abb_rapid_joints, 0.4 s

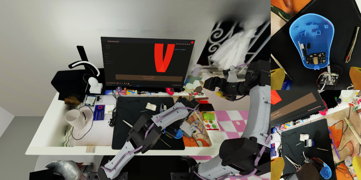R joints -28 95 112 -81 -33 -5, 354 -305 331, 58 32 -75, -11 -88 -46, 90. L joints -56 135 122 -78 0 69, 260 -153 82, 0 1 -100, -82 57 1, 87. Camera -52 77 812, 64 0 -77, 0 -100 1
T_ROB_R: MoveAbsJ [-28.0,95.2,112.3,-81.2,-33.3,-4.7], vmax, fine, tool0;
T_ROB_R: g_MoveTo 90.1;
T_ROB_L: MoveAbsJ [-55.6,135.0,122.0,-77.9,-0.2,69.4], vmax, fine, tool0;
T_ROB_L: g_MoveTo 87.1;

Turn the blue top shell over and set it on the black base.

T_ROB_R: g_MoveTo 89.0;
T_ROB_L: MoveAbsJ [-55.3,134.9,120.5,-76.3,-0.5,66.9], vmax, fine, tool0;
T_ROB_L: g_MoveTo 87.7;
